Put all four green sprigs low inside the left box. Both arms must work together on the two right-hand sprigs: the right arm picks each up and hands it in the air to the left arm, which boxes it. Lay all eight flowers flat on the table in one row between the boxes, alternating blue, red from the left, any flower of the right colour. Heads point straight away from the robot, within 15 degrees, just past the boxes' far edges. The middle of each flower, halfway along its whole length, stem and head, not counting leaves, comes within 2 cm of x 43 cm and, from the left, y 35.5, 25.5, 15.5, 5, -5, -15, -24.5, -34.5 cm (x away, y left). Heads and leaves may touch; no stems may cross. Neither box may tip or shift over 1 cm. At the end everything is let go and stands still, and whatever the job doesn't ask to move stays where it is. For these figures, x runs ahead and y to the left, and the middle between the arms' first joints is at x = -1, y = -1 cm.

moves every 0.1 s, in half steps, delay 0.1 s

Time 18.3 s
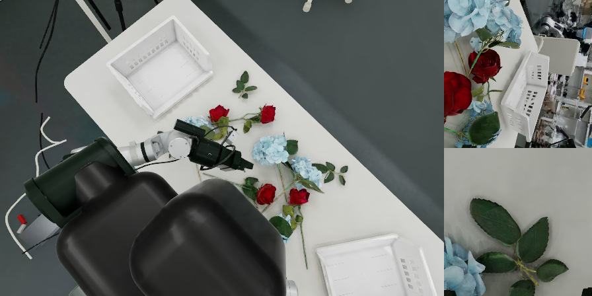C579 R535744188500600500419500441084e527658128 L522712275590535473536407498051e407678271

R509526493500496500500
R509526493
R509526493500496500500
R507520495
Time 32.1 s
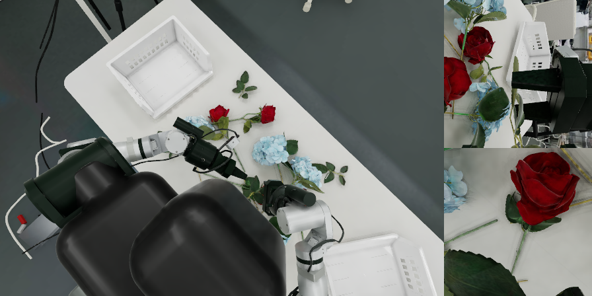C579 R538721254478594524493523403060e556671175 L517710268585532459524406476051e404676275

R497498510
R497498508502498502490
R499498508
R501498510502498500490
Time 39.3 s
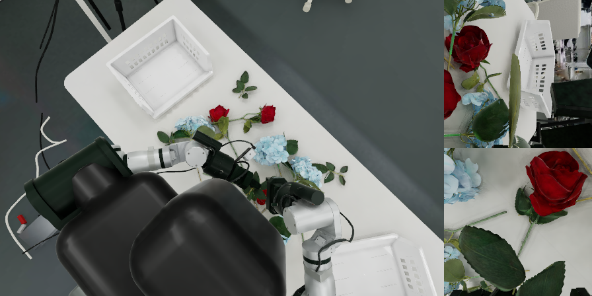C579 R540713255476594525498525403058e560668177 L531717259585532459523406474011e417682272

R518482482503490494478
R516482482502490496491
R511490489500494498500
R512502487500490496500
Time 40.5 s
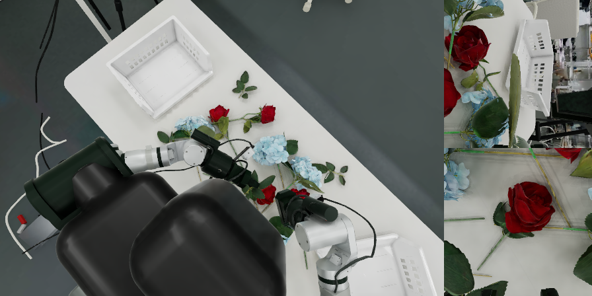C579 R548713244480595524528529408027e566660167 L529716260585532459523406475011e416681272

R512506483500490496500 L478496514
R509504489500494496500 L486502518500494502490
R507504491502492496500 L489504527500492504490
R509506489502492496500 L488506533500490504490
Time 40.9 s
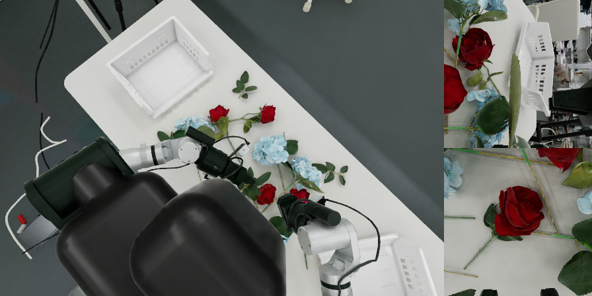C579 R551714241481595523536529411027e566658164 L526715263586533460524406475011e412680273

R510506487502492496500 L488504533502490502490
R511504489502492496500 L488506533502490502490
R511504489502492496500 L488504533502492502490
R509504489502492496500 L488506533500492502490
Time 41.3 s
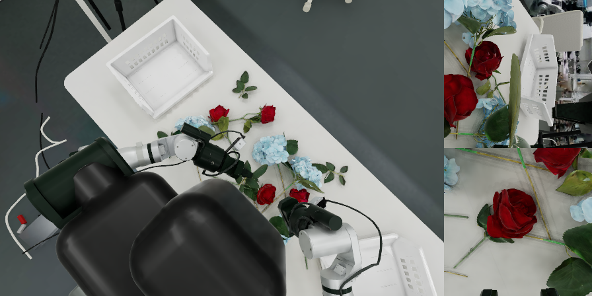C579 R553715239482596523544529415027e567657161 L524716270588535467527407475011e410679273

R509504489500492498500 L488504531500490502490
R509502491500492498500 L488506531502490504490
R509504491502492496500 L490506531502490504490
R509504489502492496500 L490506533502490502490
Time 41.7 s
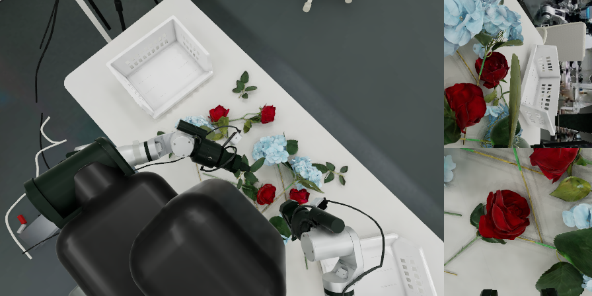C579 R554716237483596523550529418027e567655159 L522716276589536472530407477011e408678273

R509504489500492496500 L490508533502490502490
R511504491502492496500 L490508533500490502490
R509504489502492496500 L490508533500490504490
R510504487500492496500 L490508535502490504490
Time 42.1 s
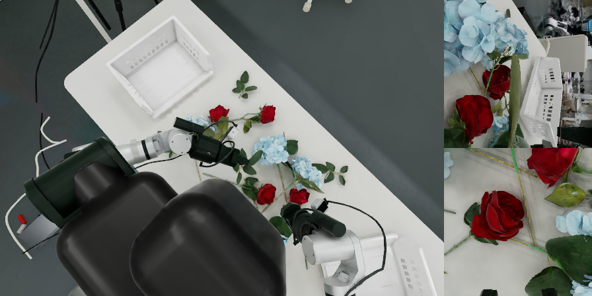C579 R556717235484596523555528421027e567654157 L521717281590537477532408479011e407678272

R509504489502492496500 L490506535502490502490
R509504491502492496500 L490506533502490502490
R509504489500492496500 L488508533500490504490
R511504489502492496500 L488508533500490504490
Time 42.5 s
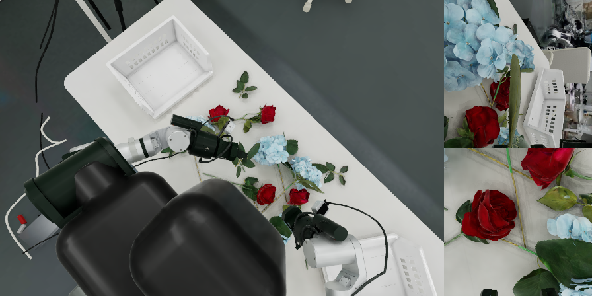C579 R558718232485596523561527425027e567652155 L520717287591538483535408480011e407677273

R511506489502492496500 L490508535502488502490
R511504489500492496500 L490508535502488502490
R509504489500492498500 L490508533502490504490
R509504489502492498500 L490508531502490504490
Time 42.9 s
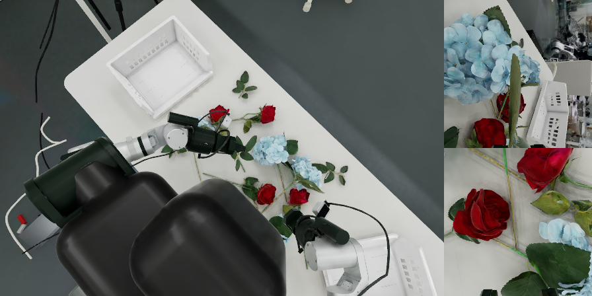C579 R560719230486596523566526430027e567650153 L519718293591540490538409482011e406677272

R509506489502492496500 L490506533500490502490
R507502493 L493504521500494502490
R507502493500496498500 L493504521500492502490e503502490
R509502491502494498500 L493504527502490502490e503504488
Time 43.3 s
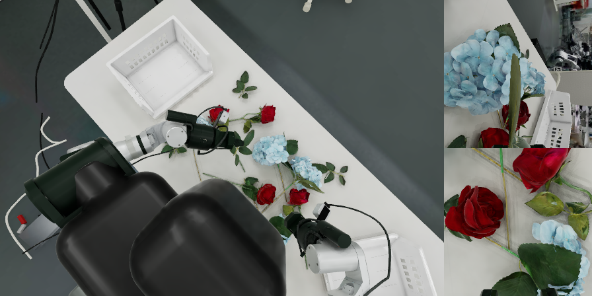C579 R561720228486596523570526434027e567649151 L517719298591541495540410484011e406677272

R509504489502492496500 L490506531500490502490
R509506489500492496500 L490506531500490502490
R509504489500492496500 L490506533500490502490
R509504489502492496500 L490506533502490502490
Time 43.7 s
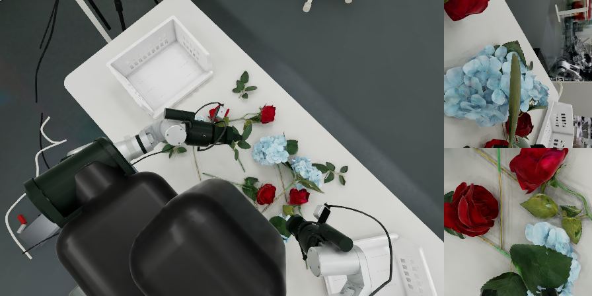C579 R563721226488596524576525439027e567647150 L516720304591543501542410486011e406677271

R510506487502492496500 L490506533502490502490
R509506489500492496500 L492504533500490502490
R507502493 L495502522500492502490
R507502495500496498500 L495502522502492500490
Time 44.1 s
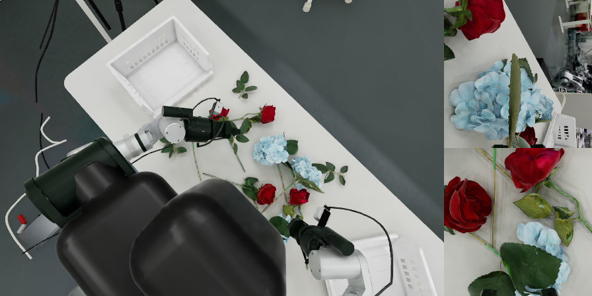C579 R564722224489596524579523444027e567646148 L514721309589544507545411489011e407677271

R509504491502492498500 L491502525500492500490
R510506487502492496500 L486506531500490502490
R510506487500494496500 L486506531502490502490
R509504489500492496500 L488506533502490502490
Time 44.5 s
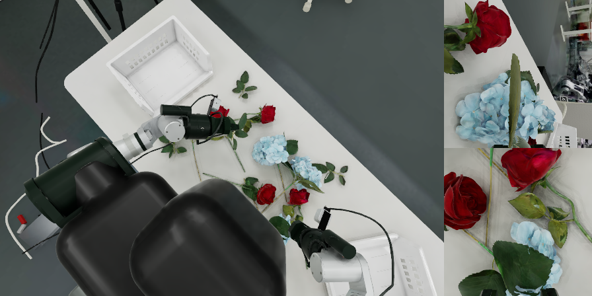C579 R566723222489596524583522449027e567644147 L513722314589544512546412490011e407678271

R509504489502492496500 L486506533500488502490
R509504489502492498500 L486504533500488502490
R509504489502492498500 L488504531500490502490
R509502495 L492504519500494502490
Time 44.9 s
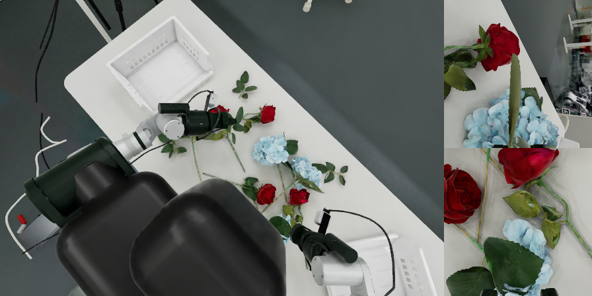C579 R567724220490596525586521454027e567643145 L511722319587546517547412493011e407678270

R507502493500496498500 L492504519502494502490e507504491
R509502491500492496500 L487504525502492502490
R509504489500492496500 L484504530502490502490
R509506489502492496500 L483506528500490502490
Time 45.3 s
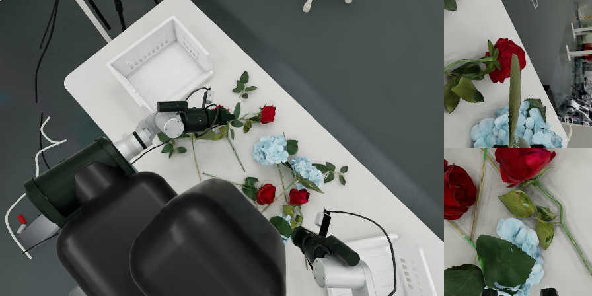C579 R569725219491596525589519459027e567641145 L509723323586547522549413495011e408679269

R509506489502492496500 L483506528500490502490
R510504487500492496500 L482506530500488502490
R507504489500492498500 L484504530502488502490
R507504489502492498500 L485504528502490502490
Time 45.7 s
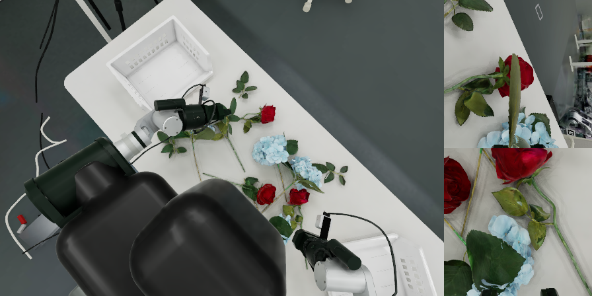C579 R571726217492596525592517465027e566640143 L506724329583548528550414498011e409679269

R505504493 L490502519
R505504491500496498500 L490504519500494500490
R507504491500494496500 L485504524500492500490
R510504487500492496500 L482504530500490502490
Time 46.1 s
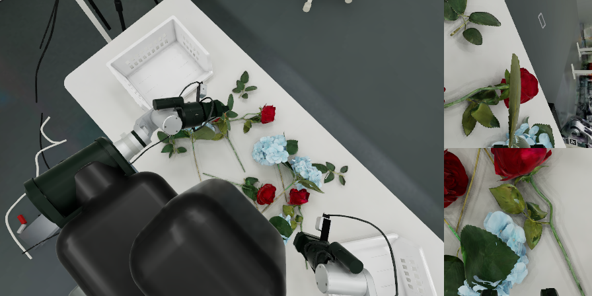C579 R572726215492596526594516469027e566639142 L504725332581549532551414500011e409679269

R510506487502492496500 L482504530502488502490
R510506487502492498500e493500491 L485504528502490502490
R509506489500492498500 L483504528500490502490
R509504491500494496500 L482504530500490502490
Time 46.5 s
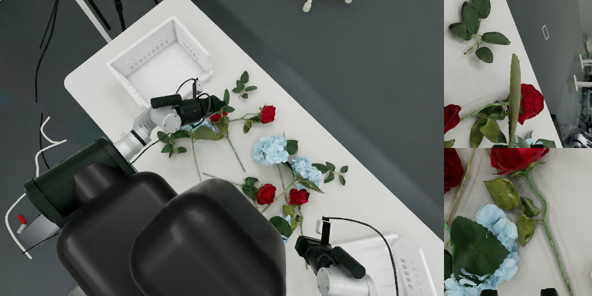C579 R574728212493596527596514476027e566637141 L500726338578550538553415503011e410680268

R507504489500492496500 L483506528500490502490
R507502493 L490502517500494500490
R507502493502496498500 L490502517502494500490
R507504491502494498500 L485504524502490502490
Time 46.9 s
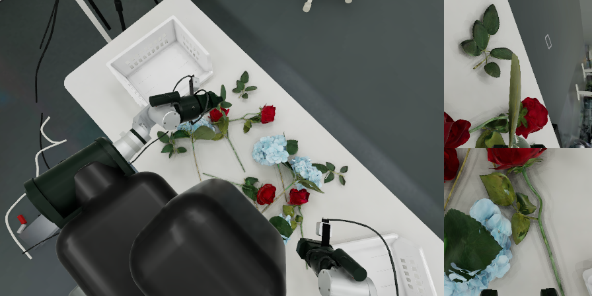C579 R575728211493596527598512482027e565637140 L498727342576550542553415506011e411680268

R510504487500492496500 L483504528500490502490
R511504489500492496500 L483504528500490502490e497498512
R509504489502492496500 L483504528500490502490e497498512
R509506489502492498500 L483504528502492502490
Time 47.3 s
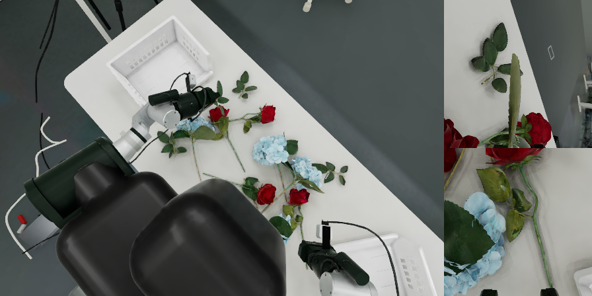C579 R577729209494596528599509487027e565636140 L495728347572551547554416510011e412680269

R508506487500492498500 L483504528502490502490
R509504489500494496500 L480504530502490502490
R505502493 L490502517500494500490
R505504491500496498500 L488502517500494500490
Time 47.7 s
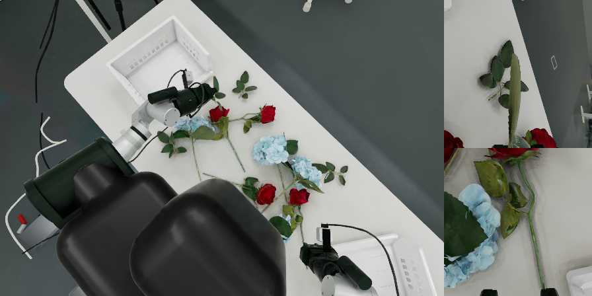C579 R578730207495596528599508493027e565634139 L492728352569552551554417512011e413681270

R507504491502492496500 L483502522502490502490
R507506489502492498500 L479504528502488502490
R508506487500492498500 L479504526500490502490e499498508
R510504487500494496500 L479504526500490502490e495496511
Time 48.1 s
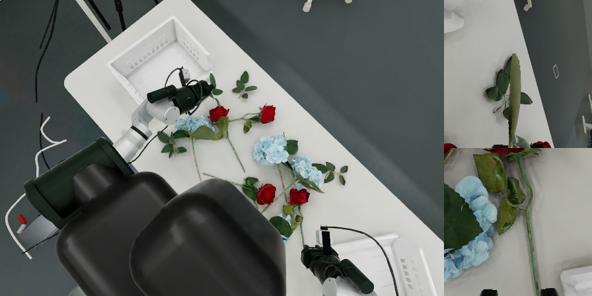C579 R580731205495596529600505500027e565633138 L488729356564553556554418516011e414681270

R507504489502494496500 L479504526502492502490
R507506489502492498500 L481504526502492502490
R509506489500492498500 L477502527502490502490
R509504491500494498500 L477502525502490502490
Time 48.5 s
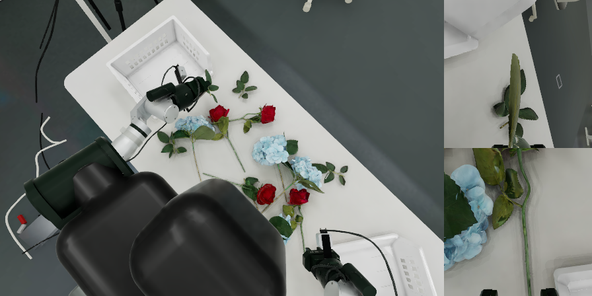C579 R581732203495595530600503505027e565633138 L485730361560553559555418518011e414681271

R507502495 L475506521500490502490
R505502495500498498500 L475504521500490502490
R503502494500496498500 L475504521502490502490
R503502494 L477506522502490502490
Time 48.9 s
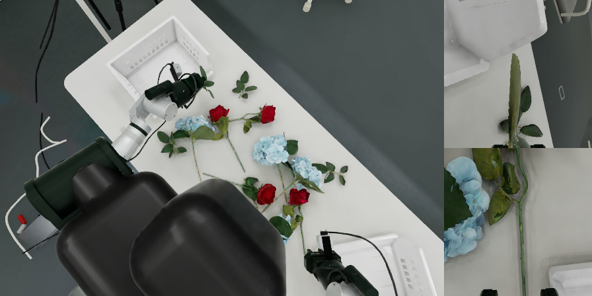C579 R582732202496595530600502508027e565632138 L480731365555554563555419521011e416682271

R505502495500496498500 L475506521500488500490
R505502493 L475502521500488500490
R505502493502496498500 L475502523502490502490e497498510
R502502496 L486502514e491496511
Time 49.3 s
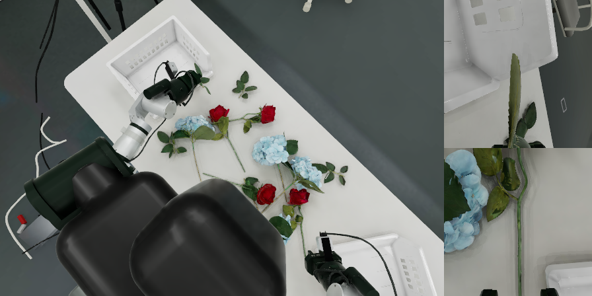C579 R583733201496595531599500511027e565632138 L476732369550554568554420525011e418682271

L484502514502496502490
L478506516500492502490
L471504521502490502490
L475502521502490500490
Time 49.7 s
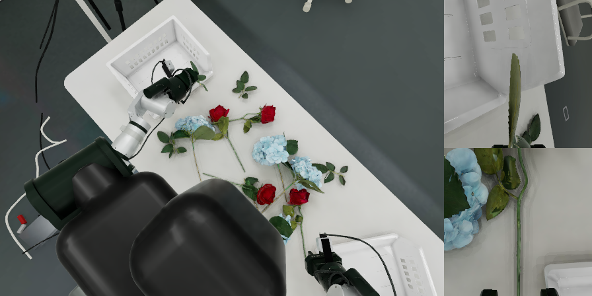C579 R583733200496595531599500512027e564632137 L472733372546555570554420526011e417682272

L473504521500490502490
L475504521500490502490
L476504519500490502490
L474504519502490500490
